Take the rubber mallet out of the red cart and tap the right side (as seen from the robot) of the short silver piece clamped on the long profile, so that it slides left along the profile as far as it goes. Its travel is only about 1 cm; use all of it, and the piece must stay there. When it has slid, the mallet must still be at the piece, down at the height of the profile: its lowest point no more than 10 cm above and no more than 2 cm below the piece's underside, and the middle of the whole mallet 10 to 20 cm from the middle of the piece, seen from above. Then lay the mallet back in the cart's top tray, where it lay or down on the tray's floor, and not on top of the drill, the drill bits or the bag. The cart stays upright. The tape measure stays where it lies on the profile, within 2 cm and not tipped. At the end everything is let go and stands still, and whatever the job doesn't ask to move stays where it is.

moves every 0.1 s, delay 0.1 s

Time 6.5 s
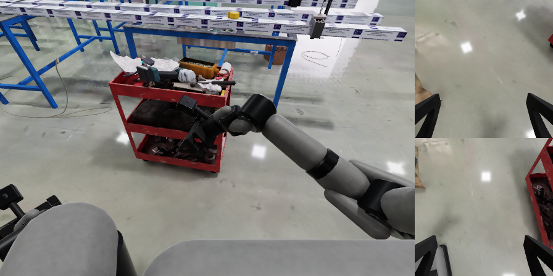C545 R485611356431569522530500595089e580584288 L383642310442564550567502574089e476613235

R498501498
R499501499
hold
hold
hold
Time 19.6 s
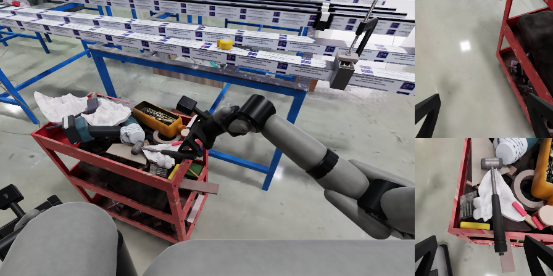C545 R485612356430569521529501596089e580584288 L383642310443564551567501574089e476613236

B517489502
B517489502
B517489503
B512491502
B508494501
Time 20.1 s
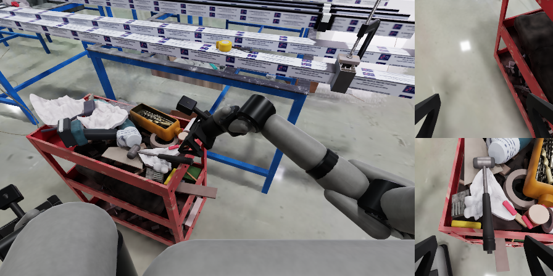C545 R485612356430569521529501596089e580584288 L383642310443564551567501574089e476613235

B504497500
hold
hold
hold
R494506502500499501466
R488513504500499501466
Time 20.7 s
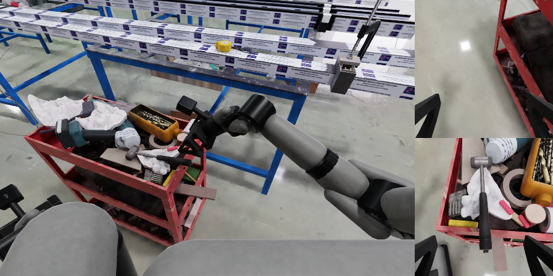C545 R485612356430568521529501596082e579584288 L383642310443564551567501574089e476613236

R478525506500498501480
R470530508501497502500
R465540509500497503500
R461545510500497504500
R466540506500498503500
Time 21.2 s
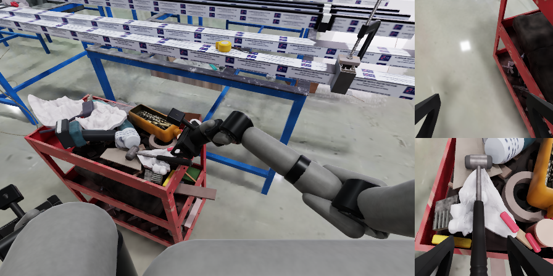C545 R474628362428566520526500596054e569586290 L383642310443564551567501574089e476613236

R472532502
R481521502
R486515502
R493505503
R497500501
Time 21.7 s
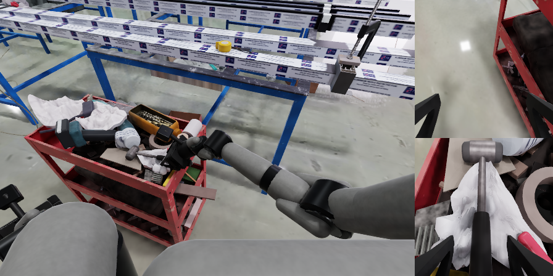C545 R464643363426565518524501597054e557588290 L383642310443564551567501574089e476613236

R499498501
R499498501
R499498501
R499498501
R499498501
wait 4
R500499500500500500460
R500499500500500500460
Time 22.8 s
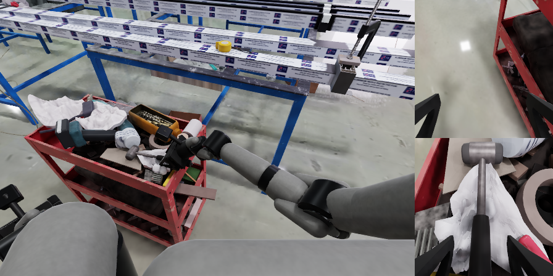C545 R463643363426565518524501597047e556588290 L383642310443564551567501574089e476613236

R500500500500500500461
R501499500500500500481
R500499500500500500481
R500499500500500500481
R501493500
R502488499
R501474499
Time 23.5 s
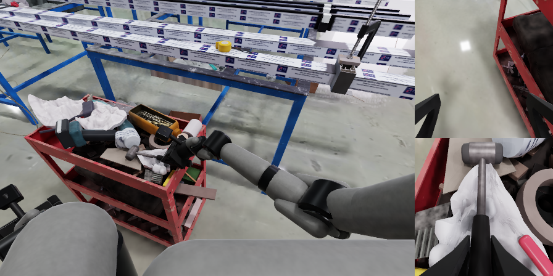C545 R463643363426565518524501597021e556588290 L383642310443564551567501574089e476613236

R501464500
R513451503501501500490
R522441504502502501490
R540448506503508502490
R556463508503515501490
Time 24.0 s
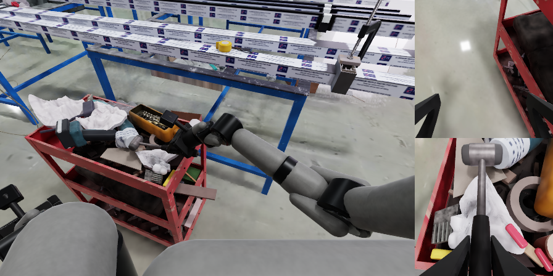C545 R469628362427566519527503596021e565587290 L383642310443564551567501574089e476613236

R566482507502517500490
R568493503500516500490
R566491502501515501490
R564485503502515501490
R561480505503515501490
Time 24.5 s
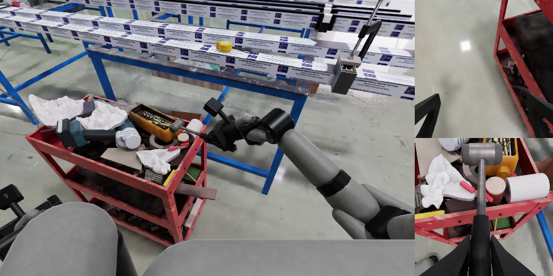C545 R505618366436565541555501584021e584592278 L383642310443564551567501574089e476613236

R562483504502515500490
R562485502502514501490
R562485502502514501490
R561484503502514500490
R560484503502514501490
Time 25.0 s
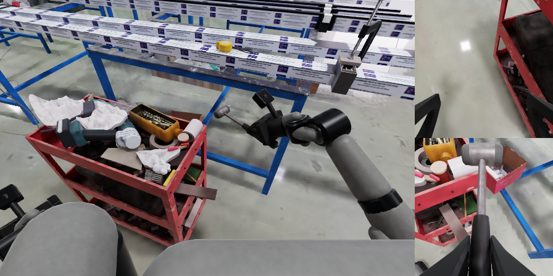C545 R539612369450563559576500565021e594595265 L383642310443564551567501574089e476613236

R560483503502514501490
R560484503502514501490
R558483503502514501490
R558482504502514501490e508496494
R558481505502514501490e509494497
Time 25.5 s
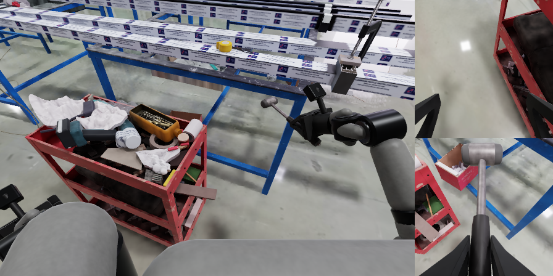C545 R572606371468561572591500541021e596597258 L383642310443564551567501574089e476613236

R562482506502515499490
R566484506502515499490
R562483506502514500490
R561480507503514501490
R561477509504514500490
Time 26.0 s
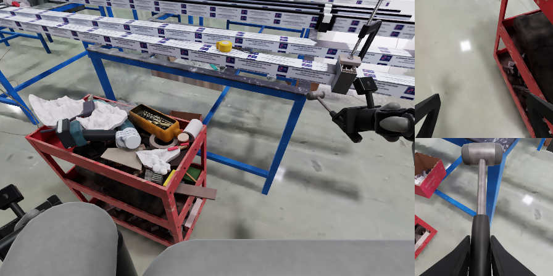C545 R606602372489560579599500514021e599595258 L383642310443564551567501574089e476613236

R562477511503515500490
R561477513504515500490
R561476522504516499490
R560476531504518499490
R547478538504516499490
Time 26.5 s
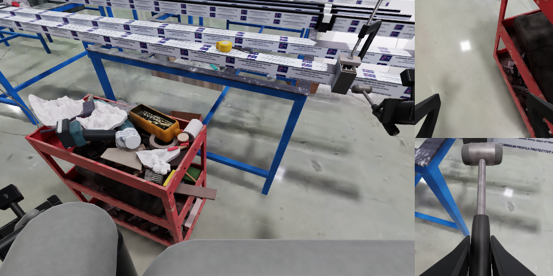C545 R638599377511560579599501485021e600589267 L383642310443564551567501574089e476613236

R534478542504513498490
R522479535504509498490
R516478527504507499490
R508480517504503499490
R502481509503500498490
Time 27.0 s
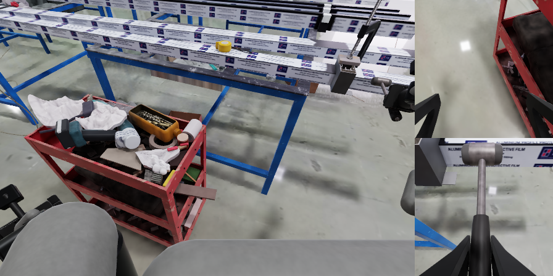C545 R653598391526560576594502466021e598578283 L383642310443564551567501574089e476613236

R499483506503499498490
R500484505503499498490
R500484505503499498490
R500484505503499498490
R500485504502499498490
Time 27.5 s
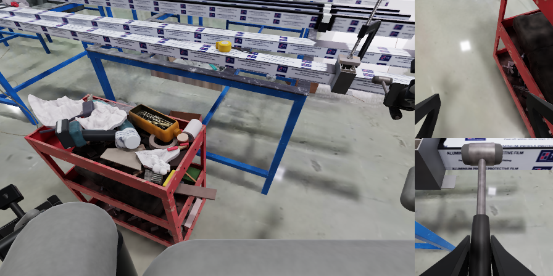C545 R653598391527559576594502465021e598577284 L383642310443564551567501574089e476613236

R500487503
R501492502
R500498501
hold
hold
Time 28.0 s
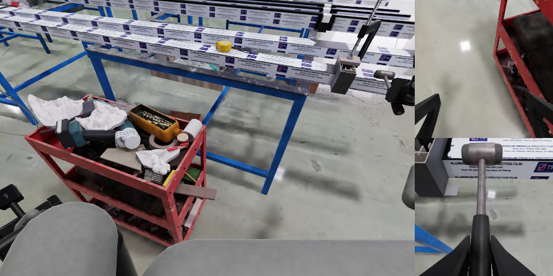C545 R653594392527557577594501466021e597576285 L383642310443564551567501574089e476613236

hold
R499510510499502501490
R497519520497503501490
R465513527498502501490
R430502533
R443495525502498502490
R474498511
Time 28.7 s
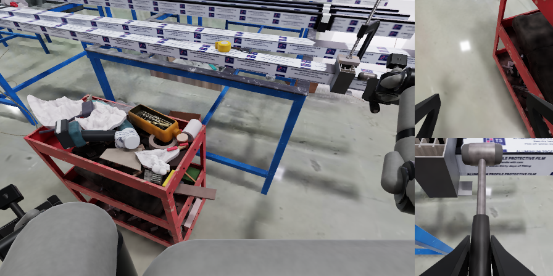C545 R641599402532559574592499462021e591574291 L383642310443564551567501574089e476613236

R515498494500498503490
R537497485
R507498496
R467496513
R454499519
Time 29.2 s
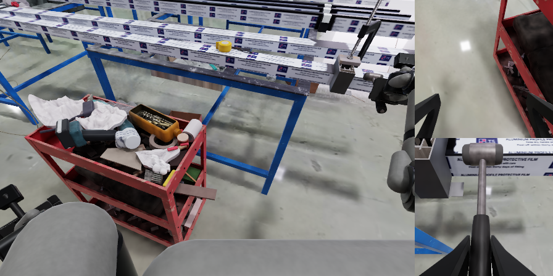C545 R646598400532559574592498461021e593573291 L383642310443564551567501574089e476613236

R468503512501496503490
R514499494
R536498485
R507499496
R468500511
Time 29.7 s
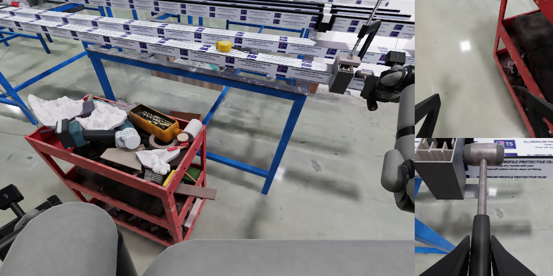C545 R644597401529559576593501464021e591574292 L383642310443564551567501574089e476613236

R455501518
R468503512500496503490
R518498492
R545496482500498502490
R539497484
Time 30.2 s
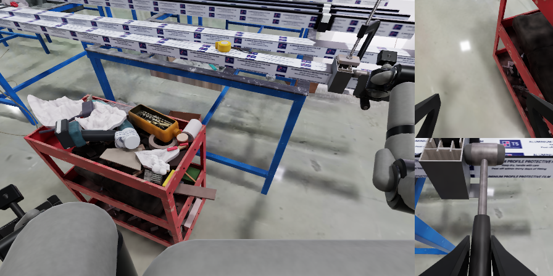C545 R639598403528559576594501465021e589574292 L383642310443564551567501574089e476613236

R521498491
R499498501
R495500503
R495500503
R496500502
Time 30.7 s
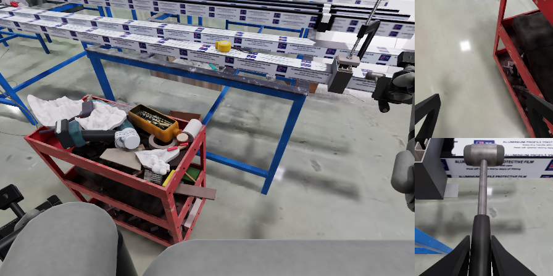C545 R649597399530559575593500463021e594572290 L383642310443564551567501574089e476613236

R497500502
R498499501
hold
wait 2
R495497491501497500490
R490495482501494500490
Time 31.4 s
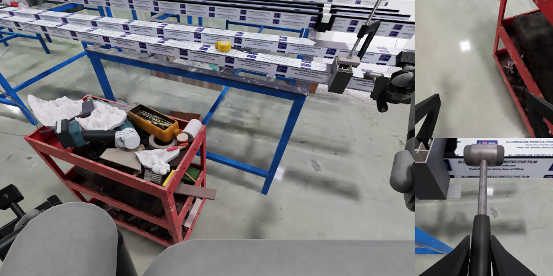C545 R647597399529559576593500464021e594574289 L383642310443564551567501574089e476613236

R484495467501490500490
R486495453500488499490
R472498451500485498490
R460503453500483498490
R445511467498482499490
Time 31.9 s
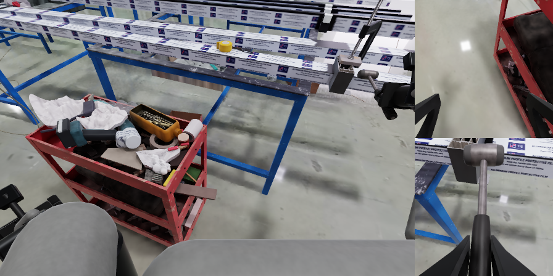C545 R634591383511554583599501486021e599587272 L383642310443564551567501574089e476613236

R442516478496484499490
R439516487497484499490
R436514491498484499490
R437515492498485499490
R438514492498485499490
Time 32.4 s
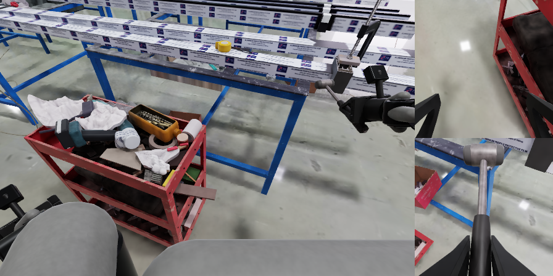C545 R603596375487556582599500516021e599594260 L383642310443564551567501574089e476613236

R439513492498485499490
R440511493499485499490
R440511494499485499490
R440511494499485498490
R440510494500486498490
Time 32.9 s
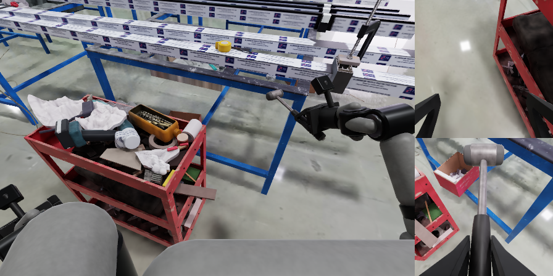C545 R569603372465559573590501543021e598595259 L383642310443564551567501574089e476613236

R440506495501486498490
R441506496500486498490e503488516
R442507497500486498490e501486520
R444509498500486498490
R444510498500487498490
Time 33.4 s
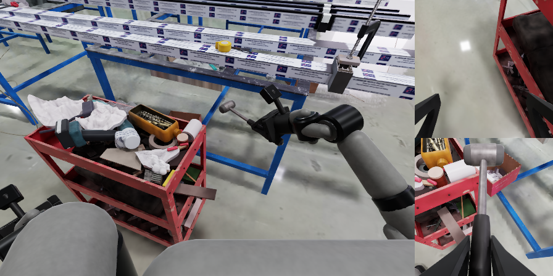C545 R536609368447561559574499567021e597592267 L383642310443564551567501574089e476613236

R440508498500486500490
R436505498500485501490
R437506498500485500490
R437505498500485500490
R435504497500485500490
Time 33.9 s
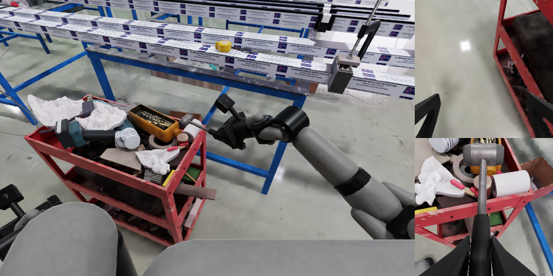C545 R505616365435563543554499584021e588588279 L383642310443564551567501574089e476613236

R433505497500485500490
R433506497500485501490
R432506496499484501490
R442520496499486501490
R450532496500489501490
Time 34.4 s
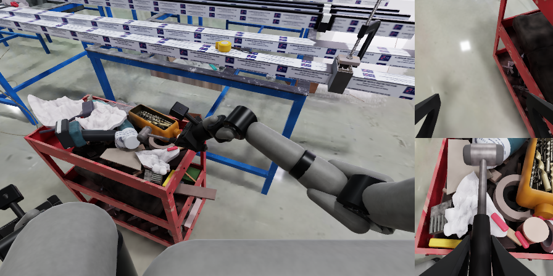C545 R477622363428565524532500595021e573584291 L383642310443564551567501574089e476613236

R471539496499495500490
R486539495
R493528497
R495519498
R495510499
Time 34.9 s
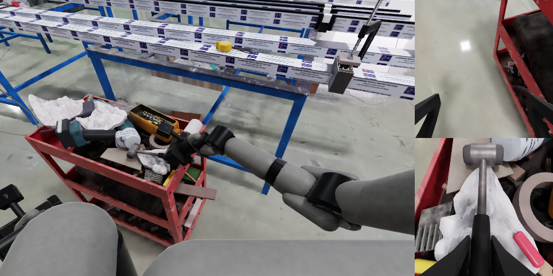C545 R465640363426565518523500597021e560585292 L383642310443564551567501574089e476613236

R495508498
R496505498
R497503498
R498502498
R498502498
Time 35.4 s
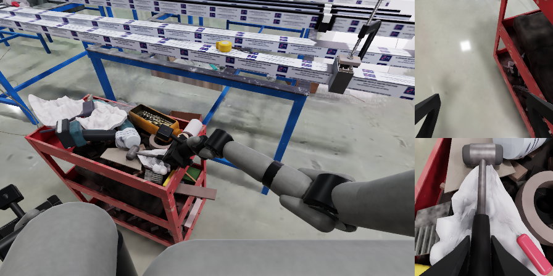C545 R464642363426565518523499597021e559585292 L383642310443564551567501574089e476613236

R499502498
R499501498
hold
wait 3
R500500499500500500532
R500500499500500500532
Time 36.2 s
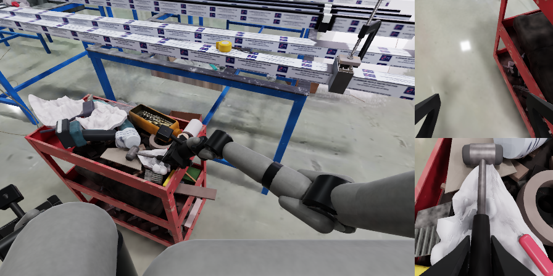C545 R464642363425564518523500597023e558586292 L383642310443564551567501574089e476613236

R500500500500500500527
R502501500500500500507
R502501500
R502501500
R502501500
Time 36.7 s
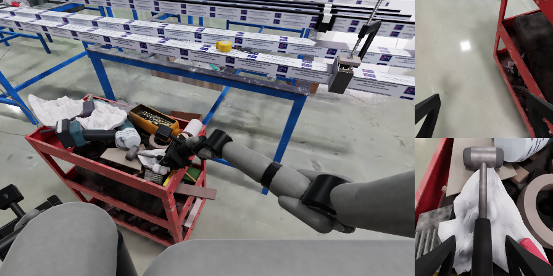C545 R463642363425564518523500597051e559586292 L383642310443564551567501574089e476613236

R506489499
R509477498
R519465496
R527459493
R533459492
R535462492
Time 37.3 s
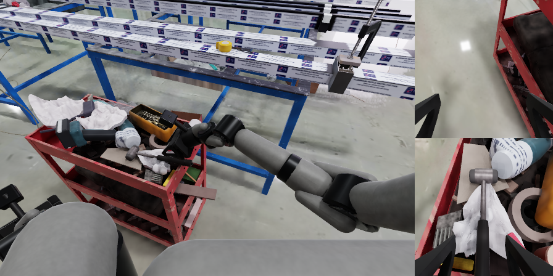C545 R469624361423562518522500597051e568584291 L383642310443564551567501574089e476613236

R531471494
R525479496
R513491497
R506500498
R502502499
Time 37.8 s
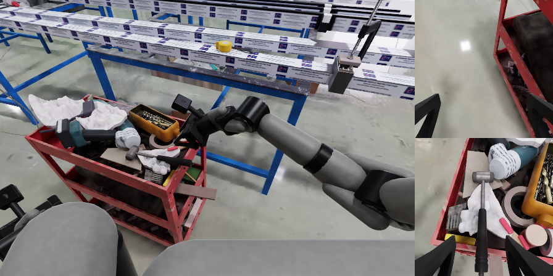C545 R479612359424562518522499597051e579581291 L383642310443564551567501574089e476613236

R502503499
R502503499
R502502499
R502502499
hold
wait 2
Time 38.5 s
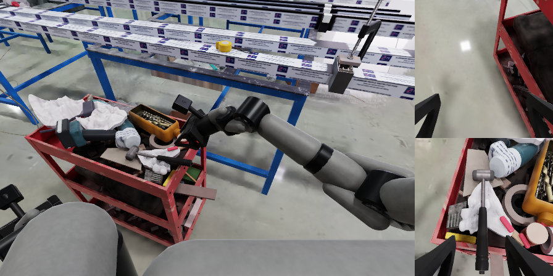C545 R479612359424563518523500597051e579580291 L383642310443564551567501574089e476613236

hold
hold
hold
hold
hold
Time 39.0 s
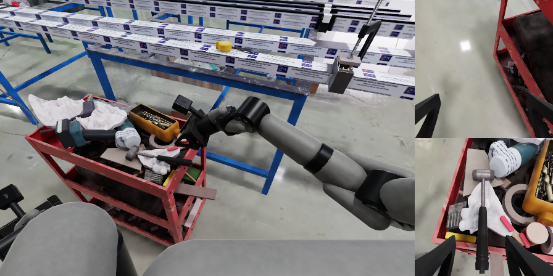C545 R480613358424563518523500597051e579580291 L383642310443564551567501574089e476613236

hold
hold
hold
hold
hold
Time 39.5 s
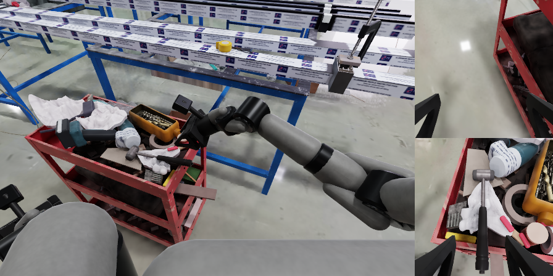C545 R480612358424563518523500597051e579580291 L383642310443564551567501574089e476613236

done
